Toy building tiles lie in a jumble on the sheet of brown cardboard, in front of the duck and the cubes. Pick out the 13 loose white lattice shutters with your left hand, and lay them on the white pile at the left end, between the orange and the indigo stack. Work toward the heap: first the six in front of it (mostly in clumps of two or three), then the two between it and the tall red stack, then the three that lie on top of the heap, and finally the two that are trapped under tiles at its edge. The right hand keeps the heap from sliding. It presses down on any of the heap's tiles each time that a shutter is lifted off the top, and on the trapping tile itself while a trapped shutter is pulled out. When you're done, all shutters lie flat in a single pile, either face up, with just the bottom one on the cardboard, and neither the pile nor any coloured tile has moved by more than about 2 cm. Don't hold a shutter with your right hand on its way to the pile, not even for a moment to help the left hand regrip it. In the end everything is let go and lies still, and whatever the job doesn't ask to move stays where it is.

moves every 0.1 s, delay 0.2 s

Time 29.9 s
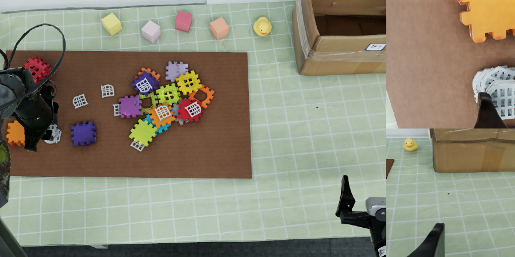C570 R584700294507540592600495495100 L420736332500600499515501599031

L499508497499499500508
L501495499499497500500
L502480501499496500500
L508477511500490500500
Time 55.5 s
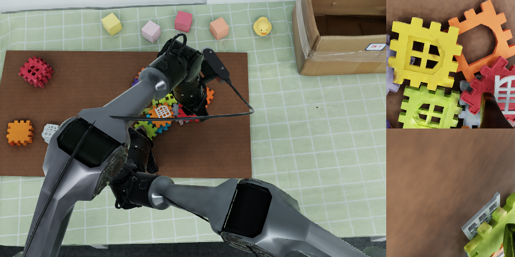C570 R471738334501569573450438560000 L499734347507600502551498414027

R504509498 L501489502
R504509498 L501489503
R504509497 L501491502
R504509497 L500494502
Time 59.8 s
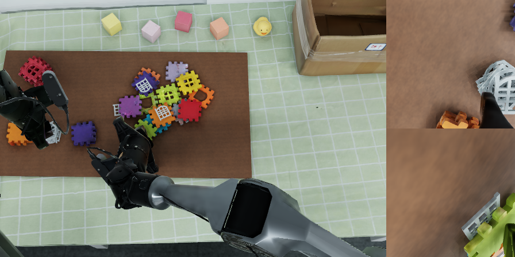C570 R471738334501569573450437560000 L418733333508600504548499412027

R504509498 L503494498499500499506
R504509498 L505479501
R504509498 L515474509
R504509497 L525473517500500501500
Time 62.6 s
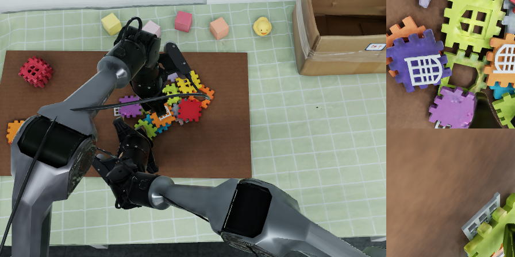C570 R471738334501569573450438560000 L477728346500600496545496411036

R504509498 L508500498
R504509498 L508501497
R504509497 L505501498
R504509497 L502500499
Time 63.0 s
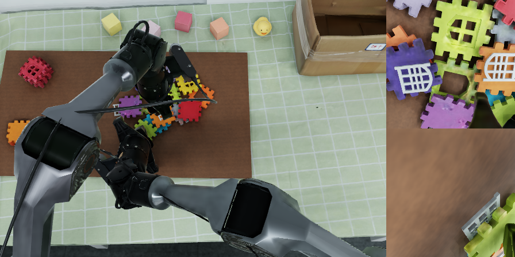C570 R471738334501569573450438560000 L480728345500600496545497411036

R504509497
R504509498
R504509498
R504509498
R504509498
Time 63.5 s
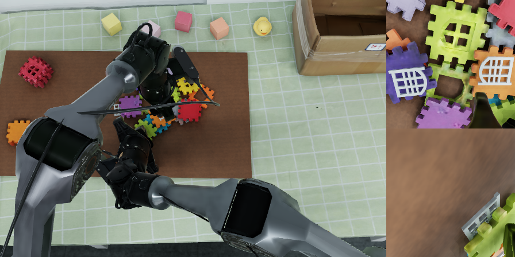C570 R471738334501569573450438560000 L481729344500600496545497411036

R504509498
R504509497
R504509497
R504509498
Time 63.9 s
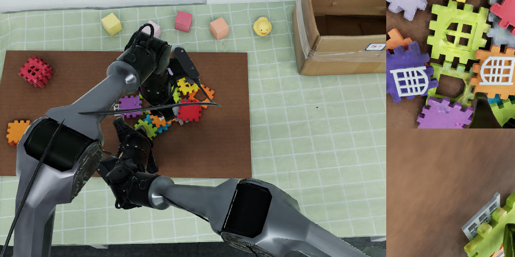C570 R471738334501569573450438560000 L481729344499600497545498411036

R504509498
R504509498
R504509497
R504509497 L502514500500500500506
R504509498 L503525499500501500506
R504509498 L503532499
R504509498 L502531498
R504508497 L501520499
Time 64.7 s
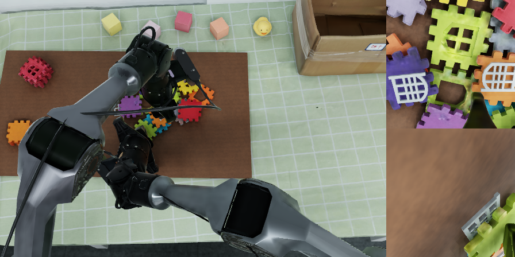C570 R471738334501569573450437560000 L482733344499600498545499411041

R504509497 L500511499
R504509497 L500505500
R504509498 L499504499
R505509498 L499505499499500501494
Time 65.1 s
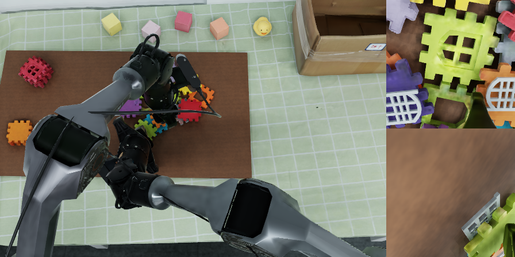C570 R471738334501569573450437560000 L482737344499600498545499410041

R505509498 L499505499499500500494
R504509498 L500504499499500500490
R504509497 L500502499500500500493
R504508497 L500501500500500500487
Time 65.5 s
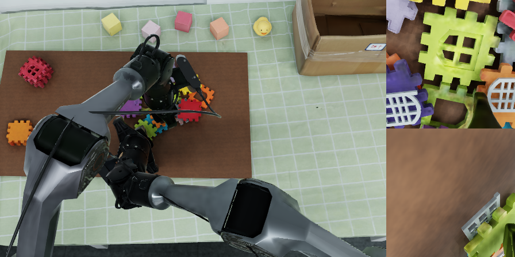C570 R471738334501569573450438560000 L482738344499600498544499410035

R504509497 L500501500500500500490
R504509498 L500501499500500500491
R504509498 L500500499500500500491
R504509498 L500501499500500500491
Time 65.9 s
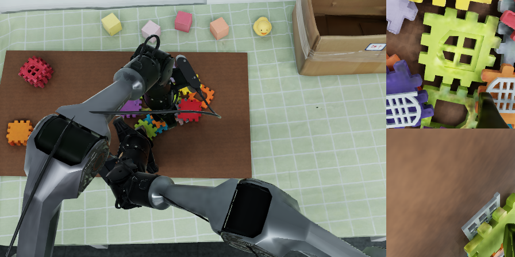C570 R471738334501569573450438560000 L482738344499600498544499410030

R504509498 L500485500
R504508498 L501469501
R504508498 L501471501
R504508497 L502476502
R503508497 L501485502
R503507497 L501490501
R503507498 L501491502
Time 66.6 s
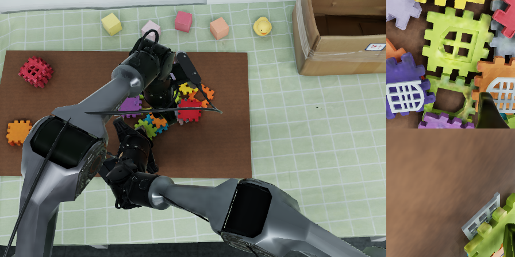C570 R471738334501569573450438560000 L482733344499600497544498410030

R504508498 L501494502
R504508498 L501497501
R504508498
R504508498
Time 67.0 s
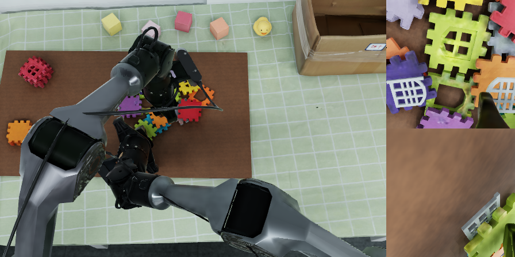C570 R471738334501569572450438560000 L482731345499600498544499410030

R504508498
R503508497
R503508497
R504508497
R504508498 L489496505500497500490
R504508498 L479492511500493500490
R503507498 L470490516500490500490
R503507498 L463490519500488500490
R504508498 L461491519500488500490
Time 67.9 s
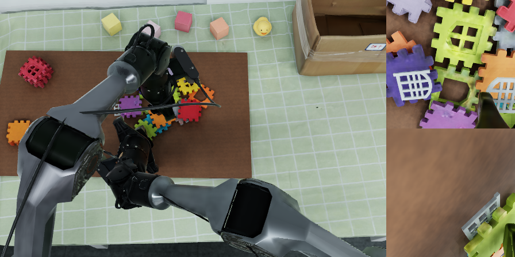C570 R471738334501569572450438560000 L480730346499600498547499412030

R504508498 L461493519499488500490
R503507498 L461494518499488500490
R503508497 L461495516499487500490
R504508497 L460501506498487500490
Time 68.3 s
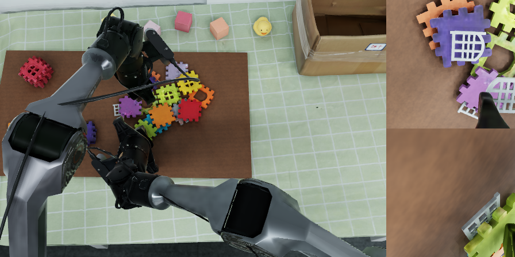C570 R471738334501569572450438560000 L467726353499600499558500419030

R504508498 L460505497498487500490
R504508498 L461508486498488500490
R503507498 L463507480499488500490
R504508498 L465507479501488499490
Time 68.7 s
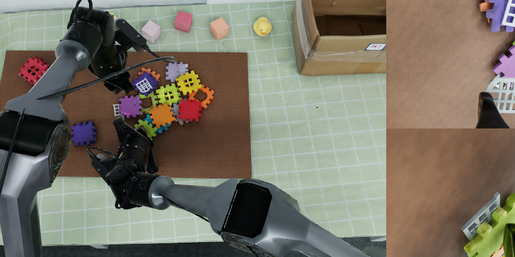C570 R471738334501569572450438560000 L455724355499600497569499428030

R504508498 L465507479501487499490
R503508497 L465507479501487499490
R503507497 L466507478501487499490
R504508498 L466507478501487499490
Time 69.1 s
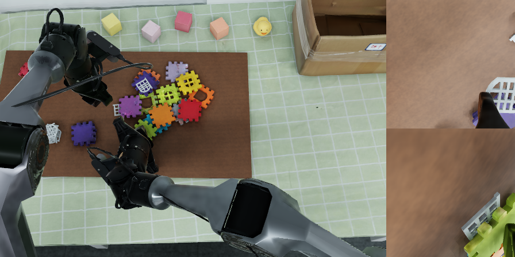C570 R471738334501569572450438560000 L443725347498600496578499437030

R504508498 L467507478501487499490
R504508498 L466507478501487499490
R503508498 L467507478501487499490
R503508497 L468511479501487499490
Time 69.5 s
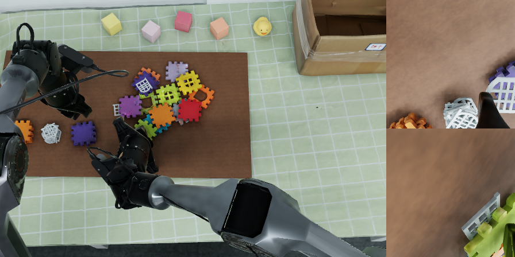C570 R471738334501569572450438560000 L431726340499600496586499448030

R503508497 L470514480501487499490
R504508498 L479522486501490499490
R504508498 L488527492501493499490
R504508498 L495521496501496499490
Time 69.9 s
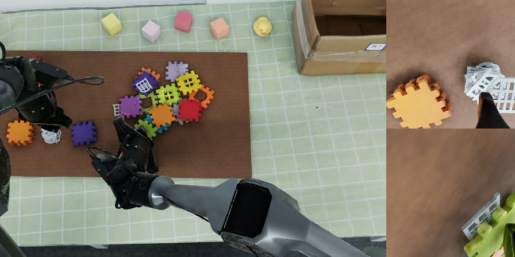C570 R471738334501569572450438560000 L420730332499600496592499461030

R504508498 L499516497
R504508498 L500510497
R503508497 L500509497
R503507497 L500508497499498499514
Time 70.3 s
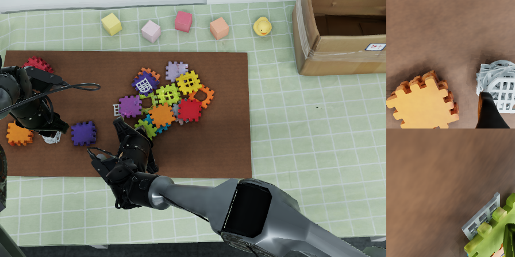C570 R471738334501569572450438560000 L419733332499600498593500463030

R503507498 L500508497499498499509
R504508498 L501494498500497499500
R504508498 L503480500500496499500
R503508498 L512475506502491499500
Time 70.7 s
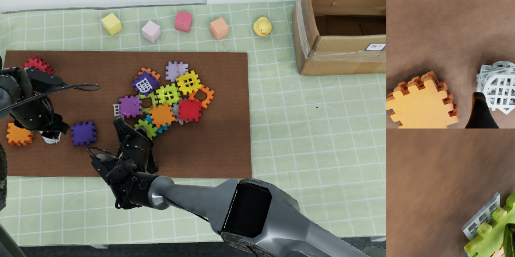C570 R471738334501569572450438560000 L419734332500600497593499464039

R503508497 L522474512503487499500
R503508497 L531480518504484499500
R504508498 L537485520504483499500
R504508498 L538489522504482499500
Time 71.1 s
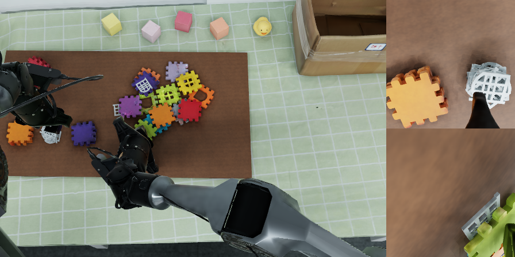C570 R471738334501569572450438560000 L424728334500600500597500477039

R504508498 L538493521504482500500
R504508498 L537496521504482500500
R503507498 L536498520503483501500
R503508497 L535498521504483501500
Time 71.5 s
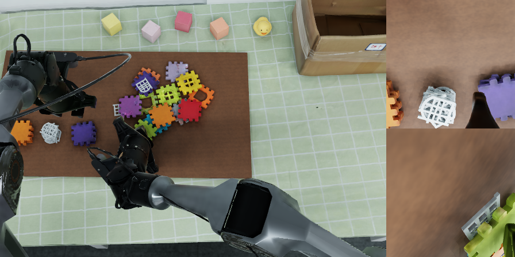C570 R471738334501569572450438560000 L435726340501600504600499495039

R503508497 L535498522504483502500
R504508498 L535497521504483502500
R504508498 L534497521504483502500
R504508498 L534497520503483502500
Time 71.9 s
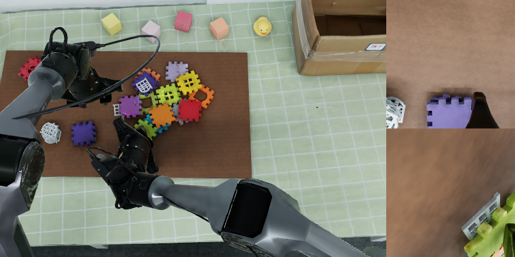C570 R471738334501569572450438560000 L447727347500600509599499515039

R504508498 L534497520503482503500
R504508497 L532498519503484503500
R503508497 L527498516503486503500
R503507498 L522498513502488503500
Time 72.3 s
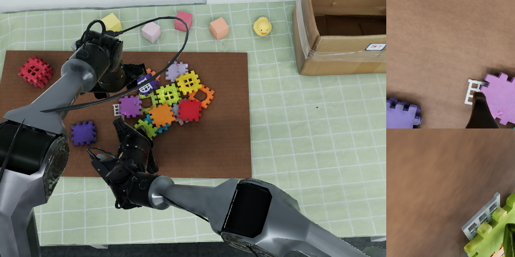C570 R471738334501569572450438560000 L459727354496599512594499535039

R503507498 L512498508501493503500
R504508498 L510499507501494503500
R504508498 L508499506501495503500
R504508498 L509499507502495503500
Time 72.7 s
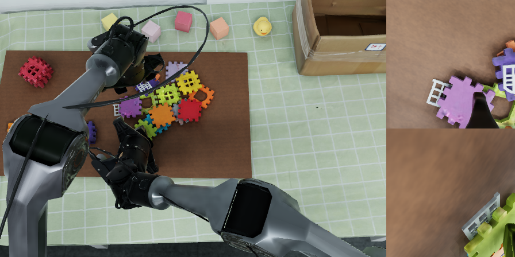C570 R471738334501569572450438560000 L467728358493599513588500547039

R504508498 L508498506501496502500
R503508497 L507498506501497502500
R503508497 L507498505501497502500
R504508497 L507498505501497503500
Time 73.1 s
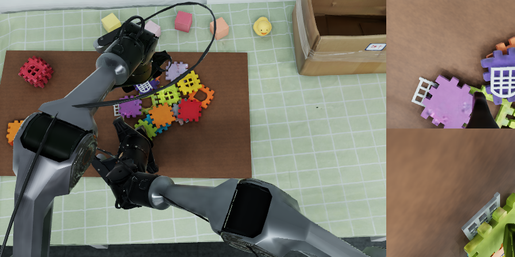C570 R471738334501569572450438560000 L470729359491599514585500552039

R504508498 L506498504501498503500
R504508498 L503497503
R503507498 L501497502
R503507498 L500496501
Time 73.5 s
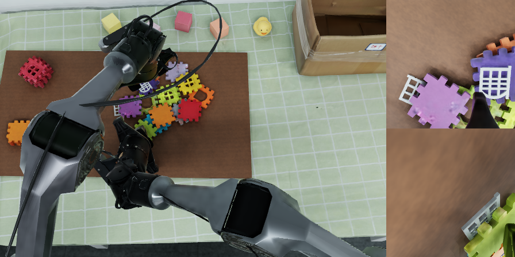C570 R471738334501569572450438560000 L472729361490599514583501555039

R504508498 L499496501
R504508498 L499496501
R503508498 L499496501
R503508497 L500496501
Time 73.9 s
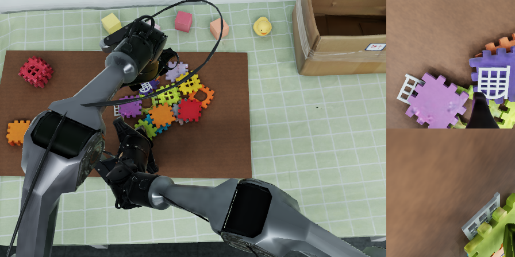C570 R471738334501569572450438560000 L472730361489598514583501556039

R503508497 L500497501
R504508498
R504508498
R504508498
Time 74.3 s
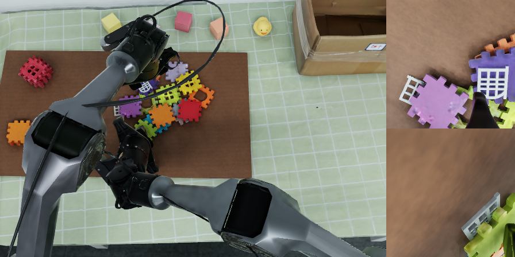C570 R471738334501569572450438560000 L472729361488598514583502555039

R503507498
R504508498
R503508497 L497507503
R503508497 L494515507
R504508498 L495524505
R504508498 L497528504
R504508498 L499524503
R504508498 L499517501
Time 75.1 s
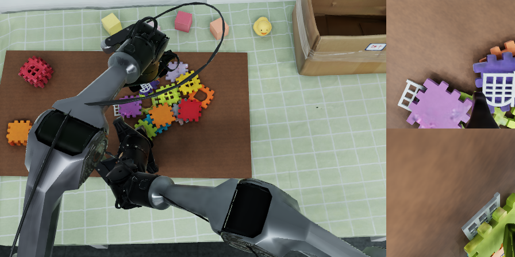C570 R471738334501569572450438560000 L472733361487598513584504555039

R503507498 L498509500
R503508497 L498504501
R503508497 L499503501
R504508498 L499502501
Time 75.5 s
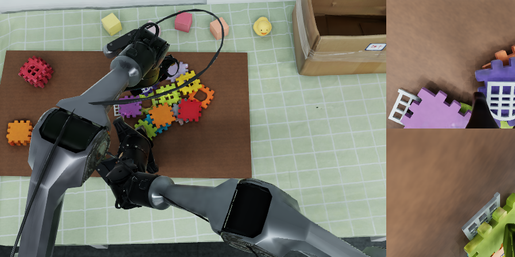C570 R471738334501569572450438560000 L472738361487598513584503555039

R504508498 L499502501
R504508498 L498502500501499499494
R503508497 L498502500501499500494
R504508497 L499501500500499500491
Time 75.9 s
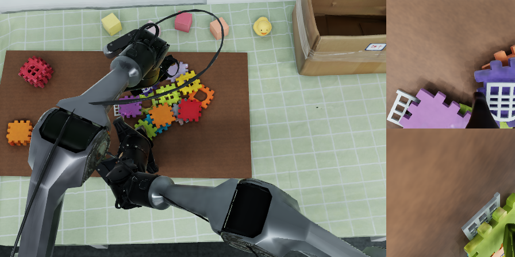C570 R471738334501569572450438560000 L472738362488598514584503555037

R504508498 L498500499500499500494
R504508498 L498500499500500500488
R503507498 L498500499499500500490
R503507498 L499500499499500500492
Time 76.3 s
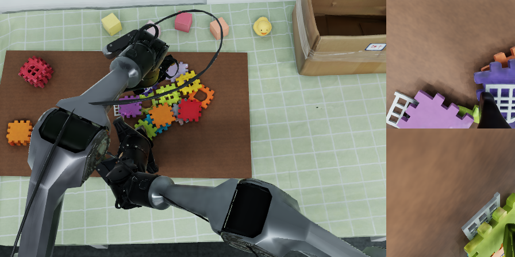C570 R471738334501569572450438560000 L471738362488598515583502555027

R504508498 L499500499499500500492
R504508498 L500500500500500500492
R503508497 L501485500
R503508497 L502469501
R504508498 L502471501
R504508498 L504477503
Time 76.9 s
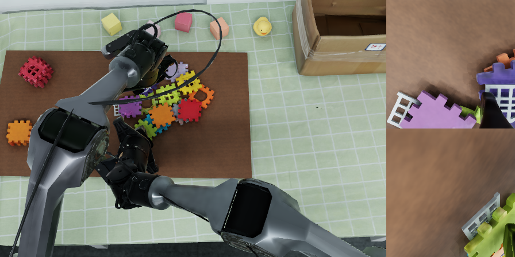C570 R471738334501569572450438560000 L471738362488598514583503556026

R504507498 L505487502
R503507498 L504492501
R504508498 L504492502
R503508497 L505492502
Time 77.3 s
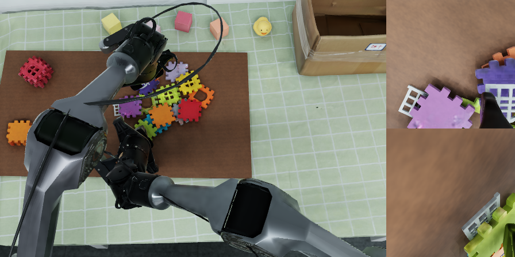C570 R471738334501569572450438560000 L471733362487598514583503556026

R503508498 L504493502
R504507498 L503495501
R504507498 L502498500
R504508497
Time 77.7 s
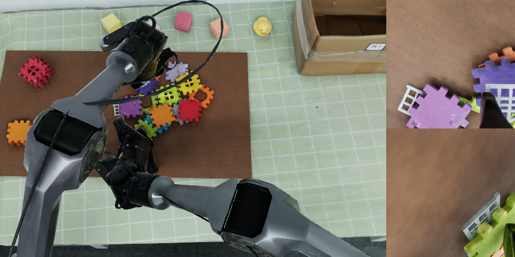C570 R471738334501569572450438560000 L471731362487598514583502556026

R503508497
R503507498
R503507498
R499495503 L493497496500502500490
R494481509 L485495492500504500490
R490473512 L482494489500505500490
R490468510 L475495487500506500490
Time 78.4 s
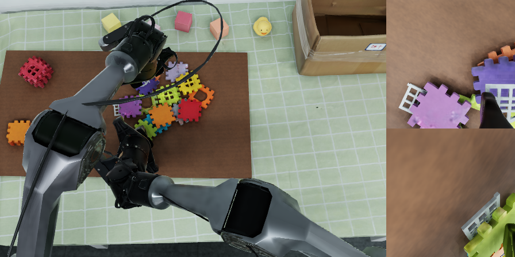C570 R471738334502570572450439561000 L470730361488598514584503555027

R493463509 L470495484501508500490
R494461508504501502500 L466497482501509499490
R494460509505501503500 L465499481501510499490
R494460509504500509500 L465502481501510499490
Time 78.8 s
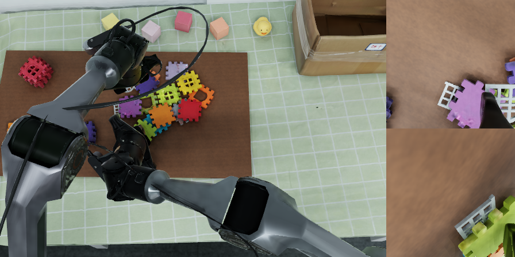C570 R470737334504573568447444564000 L462727356489598514587503548027

R494460509502499514500 L465504481501510500490
R493461509501498520500 L465504481501510500490
R491462510500498524500 L465504481501509500490
R491462509499499526500 L465504481501509499490
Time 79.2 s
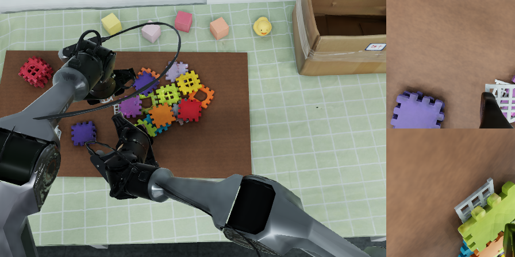C570 R471735334502575566449444565000 L450726349491598515592503539027

R490462509498499526500 L465504481501510499490
R490461509497499527500 L466504480501510499490
R490461509497499527500 L466504480501510500490
R490462509497500527500 L466504480501510500490
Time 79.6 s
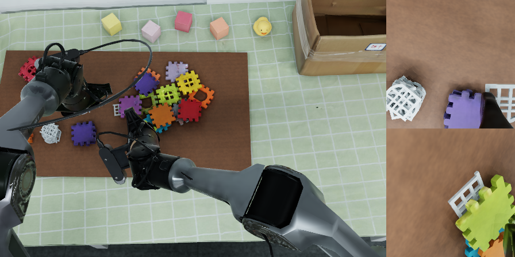C570 R473734333486579560462440570000 L438726342493599516596502529027

R490462509496500526500 L465505480501510500490
R491463509495501525500 L466508481501510500490
R491464508495501525500 L468512482501509500490
R491466508498501519500 L480510489501506500490
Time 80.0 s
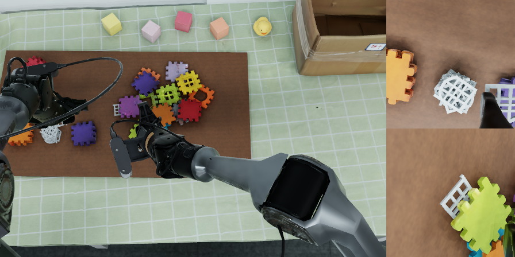C570 R473732333466579551479441578000 L425727335496599516599501517027

R491467508497501519500 L489516494501504500490
R492468508497501519500 L494520497502503499490
R491467508498500517500 L497519498
R491468509497502518500 L498516497
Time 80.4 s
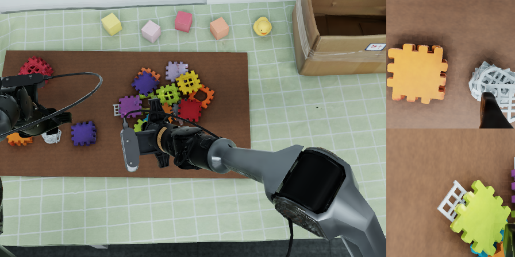C570 R474732333456578545490446583000 L420730332497598518599501511027

R491469508495502519500 L499511497
R491470508493502522500 L499508497
R492471508491502523500 L499508497
R491472508491501522500 L499508497
